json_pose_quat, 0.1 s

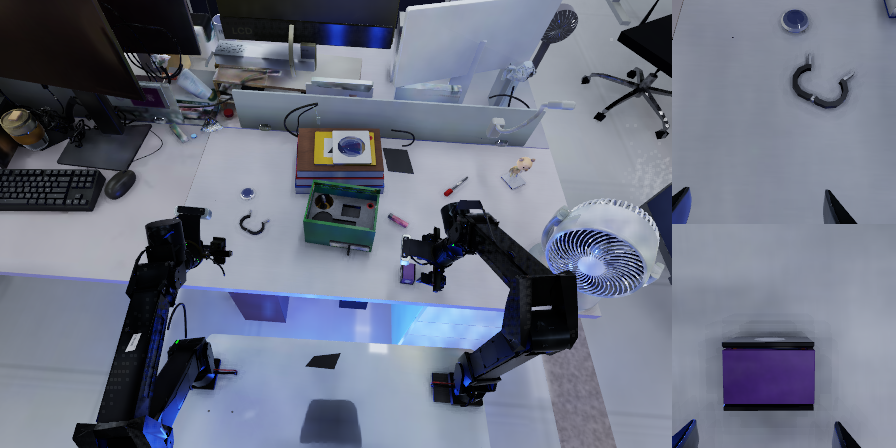R 276 -209 56, 3 33 -94, 100 -10 0, 62. L 263 322 158, 70 0 -72, -1 -100 -1, 63. Camera -137 9 932, 52 1 -85, 5 -100 2
{"right": {"position": [0.276, -0.209, 0.056], "rotation": [0.115, -0.730, -0.662, -0.126], "gripper": 0.062}, "left": {"position": [0.263, 0.322, 0.158], "rotation": [0.002, -0.926, 0.008, -0.377], "gripper": 0.063}}

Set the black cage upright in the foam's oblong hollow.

{"right": {"position": [0.276, -0.206, 0.043], "rotation": [0.116, -0.725, -0.667, -0.125], "gripper": 0.063}}
